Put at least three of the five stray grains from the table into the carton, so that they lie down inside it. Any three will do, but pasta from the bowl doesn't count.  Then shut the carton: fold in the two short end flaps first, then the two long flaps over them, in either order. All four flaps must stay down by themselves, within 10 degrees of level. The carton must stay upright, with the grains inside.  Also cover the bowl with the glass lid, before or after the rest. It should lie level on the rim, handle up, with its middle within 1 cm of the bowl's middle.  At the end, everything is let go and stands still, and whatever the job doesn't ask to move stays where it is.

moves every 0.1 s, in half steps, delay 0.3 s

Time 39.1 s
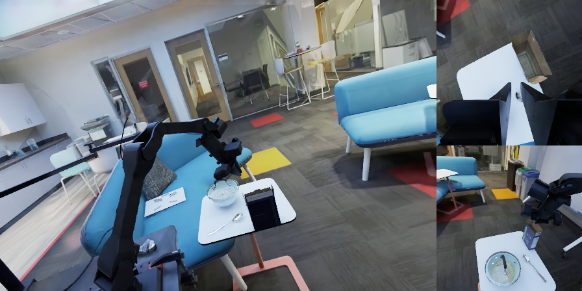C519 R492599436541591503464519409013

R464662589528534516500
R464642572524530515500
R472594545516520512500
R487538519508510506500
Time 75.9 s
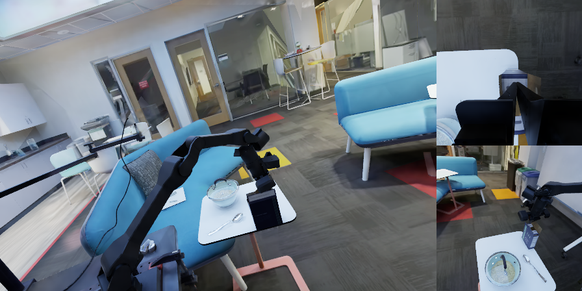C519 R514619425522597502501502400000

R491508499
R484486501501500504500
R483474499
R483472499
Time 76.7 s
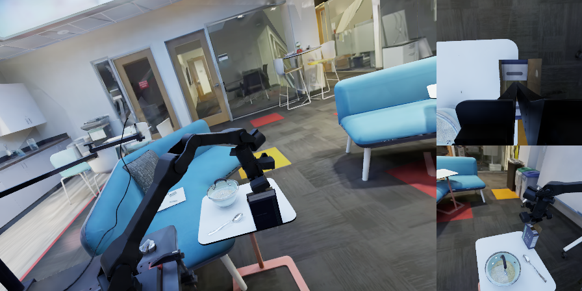C519 R508618425518598502501502400000

R489494506499500503500
R489494506
R491494505
R491496505
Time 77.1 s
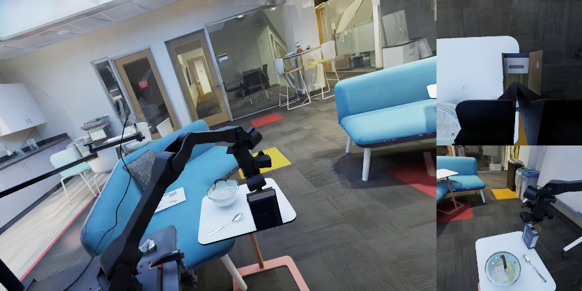C519 R506616426517598502501502400000

R495498504
R497498505
R500498506
R501500508
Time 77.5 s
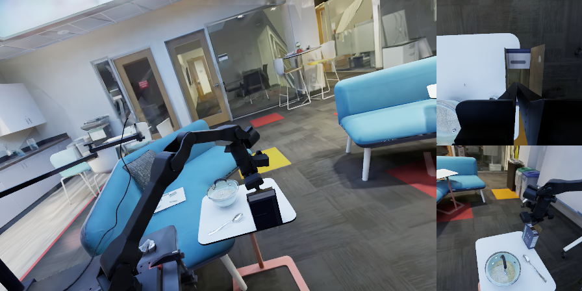C519 R504615427516599501501501400000

R499502509
R499500509
R501498510
R501500510
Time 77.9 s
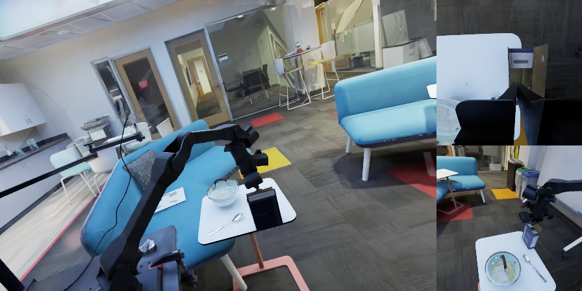C519 R504614428516599502501501400000

R501500508
R499502509
R501500508
hold
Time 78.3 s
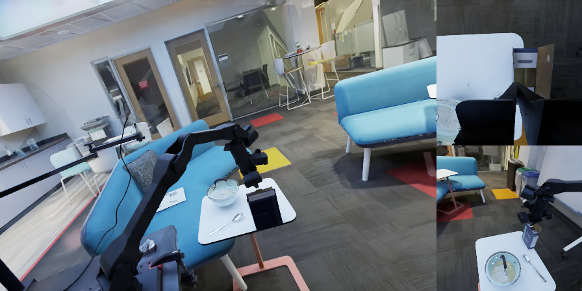C519 R504614430516599501501501400000

hold
hold
hold
R502512499
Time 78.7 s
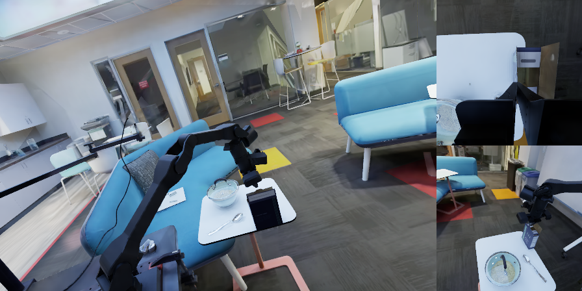C519 R503615431516599501501501400000

R500524500501500502500
R500520500
R500512494
R501504489
R500506485
R501508485
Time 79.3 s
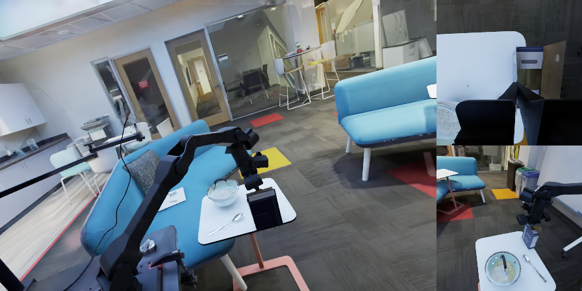C519 R504618431516599501500501400000

R500514487
R501520489
R500520494
R501520496
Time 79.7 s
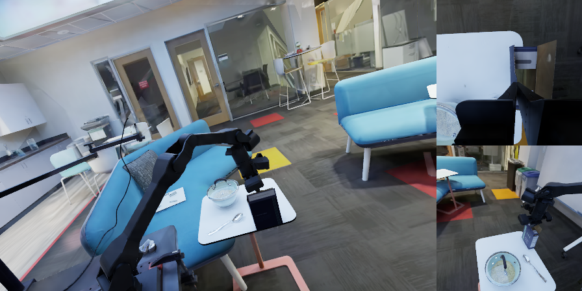C519 R504618428516599502500502400000

R499498496
R499480496
R501470496
R501472496
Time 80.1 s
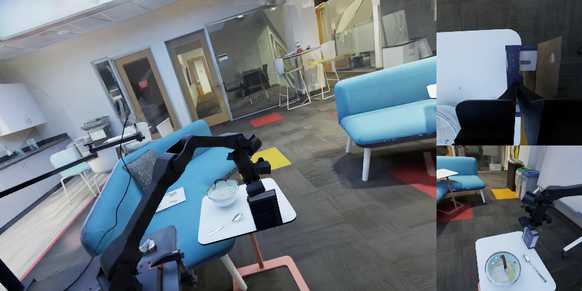C519 R504622427516599502500502400000

R499474492
R498474488
R500474485
R500474485
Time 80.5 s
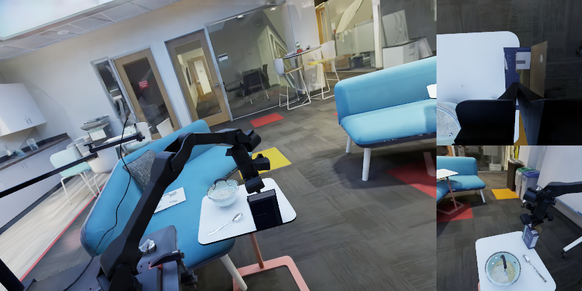C519 R504618426516599502500502400000

R499478490
R499488490
R499496492
R499498492
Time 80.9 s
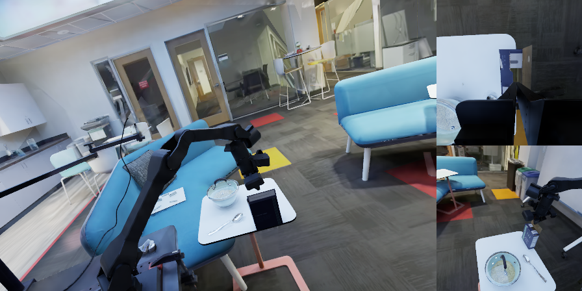C519 R504612423516599502500502400000

R499498492
R499496492
R499498492
R501498489
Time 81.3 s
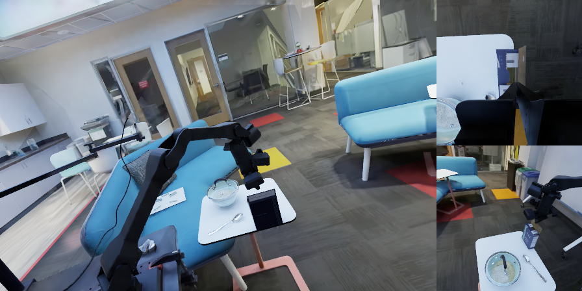C519 R504611422516599502500502400000

R501498489
R499498496
hold
hold
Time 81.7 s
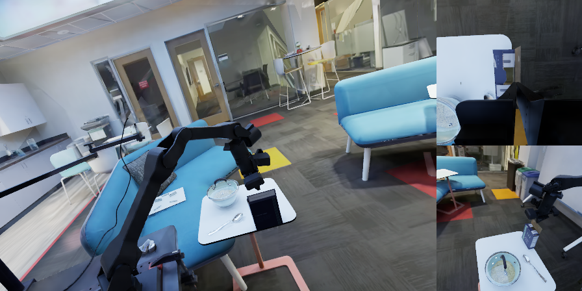C519 R504610420516599502500502400000

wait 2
R499504492
R502508487
R501512491
R501516497
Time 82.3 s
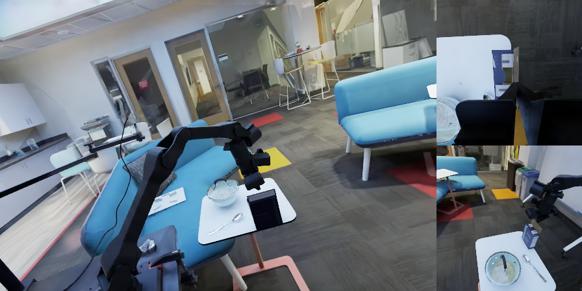C519 R504610419516599502500502400000

R499510509
R497504518
R497504524
R498508526
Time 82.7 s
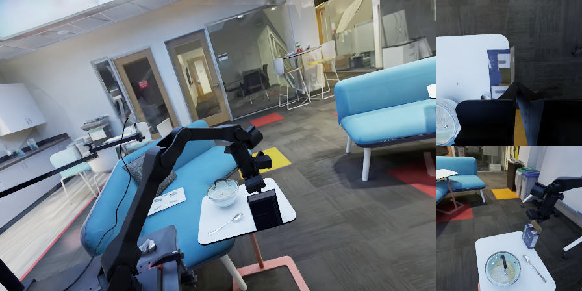C519 R504612418516599502500502400000

R500516521
R500522519
R499524511
R500524506
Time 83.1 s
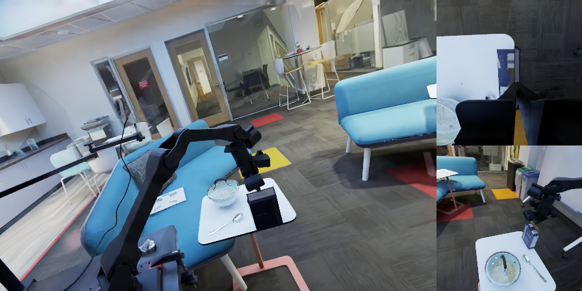C519 R504613422516599502501502400000

R501524502
R501522502
R500520500
R500518500
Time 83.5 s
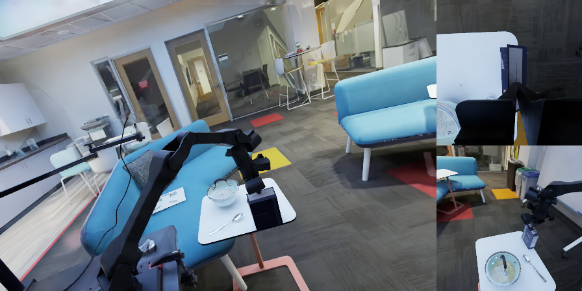C519 R504618424516599502501502400000

R502516499
R499498498
R499480496
R499482498
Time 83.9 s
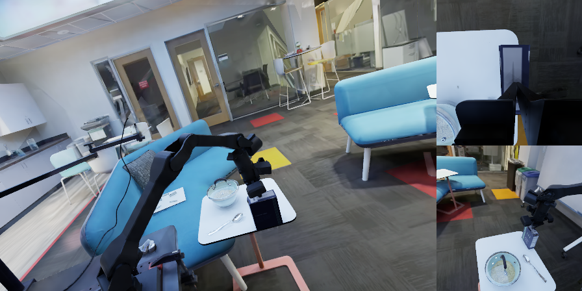C519 R504622424516599502500502400000

R500480500500500500530
R501476502500500500530
R501478504500500500520
R499490503
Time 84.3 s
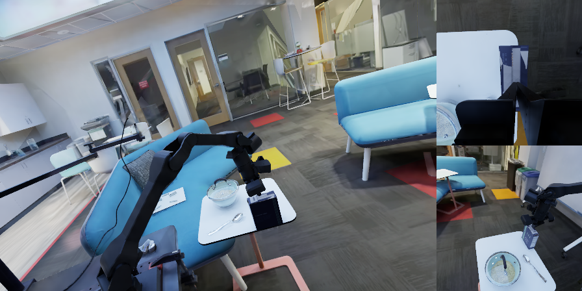C519 R504619424516599502500502400005

hold
hold
hold
R497496497
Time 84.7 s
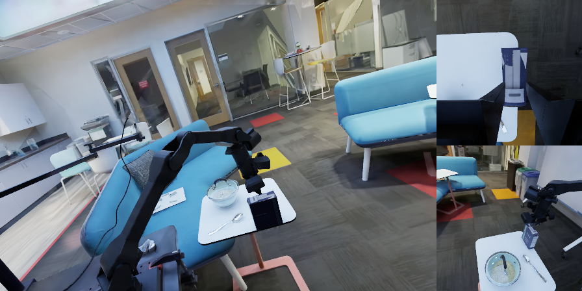C519 R504616425516599502501502400030

R487488487
R474480477
R460474469
R451472459
R445474455
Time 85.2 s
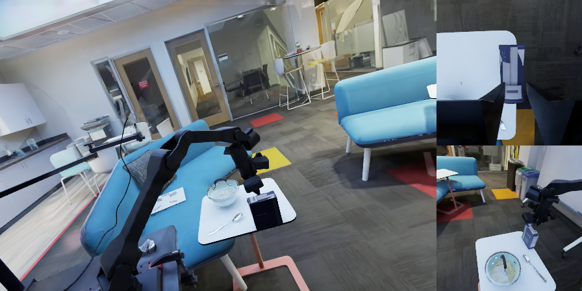C519 R503615424515599502501502400030

R445476453
R447484454
R456490462
R471496476
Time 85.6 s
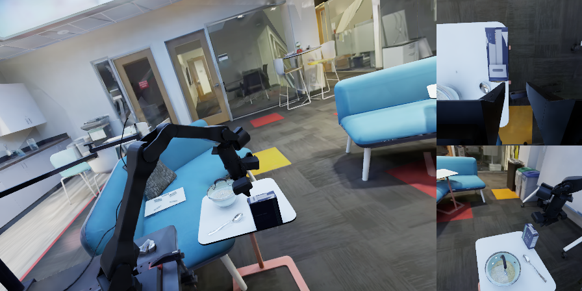C519 R492609415515599502501502400030

R488498489
hold
hold
hold
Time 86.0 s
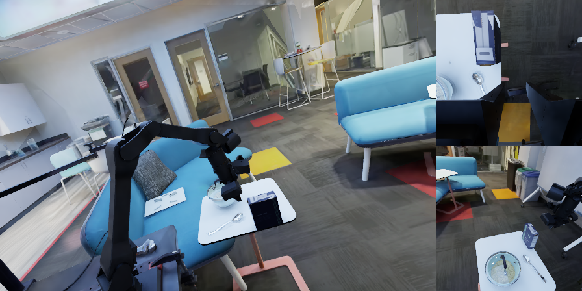C519 R485606409516599502501502400030

hold
hold
hold
hold
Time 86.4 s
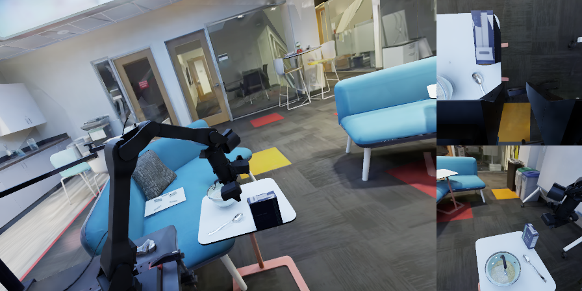C519 R485606408516599502501502400030

hold
hold
hold
hold
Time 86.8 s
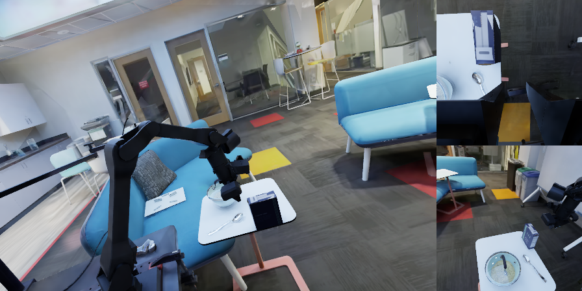C519 R485606408516599502501502400030

hold
hold
hold
hold
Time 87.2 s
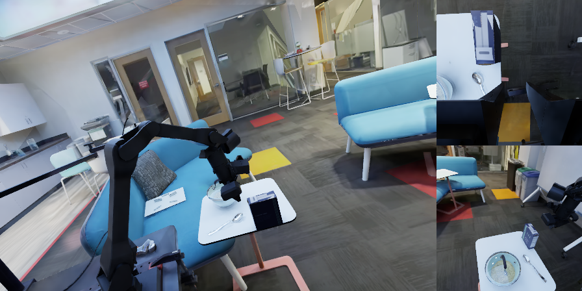C519 R485606408516599502501502400030

done
